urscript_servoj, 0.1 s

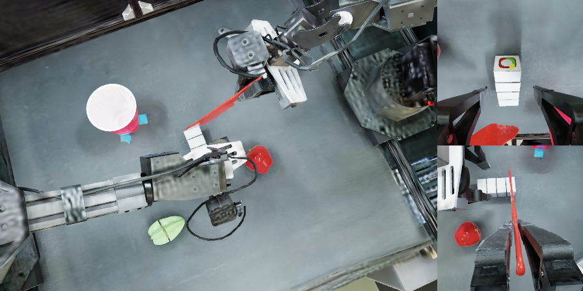R joints -21 -20 43 22 33 -35, 81 -123 170, 1 61 -79, 100 0 1, 4. L joints -6 33 -10 21 70 76, 31 -14 53, 34 2 -94, 1 100 3, 61. Camera -117 0 724, 22 -8 -97, -37 -93 0
servoj([-0.3636, -0.3531, 0.7457, 0.3900, 0.5722, -0.6114]) # right
rq_move(237) # right
servoj([-0.1025, 0.5679, -0.1661, 0.3715, 1.2270, 1.3286]) # left
rq_move(0) # left

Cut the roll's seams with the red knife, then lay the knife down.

servoj([-0.3692, -0.3605, 0.7588, 0.4128, 0.5667, -0.6296]) # right
rq_move(255) # right
servoj([-0.0988, 0.5529, -0.1696, 0.3771, 1.2316, 1.3229]) # left
